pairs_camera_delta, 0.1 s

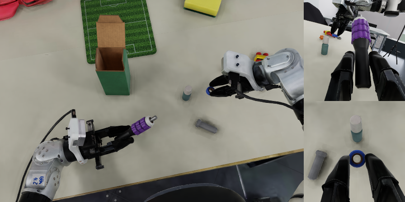R 151 -28 658, -73 24 64, 9 -89 44, 21. L -56 72 583, 96 -29 -4, 22 80 -56, 16. Camera 672, 0 -35 -94

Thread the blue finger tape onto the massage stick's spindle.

R: position x=-26 y=+6 z=-36 rotation rx=-2.3 ry=-12.4 rz=+2.0 grip=-21 | L: rotation rx=+0.0 ry=-0.1 rz=+0.1 grip=-16
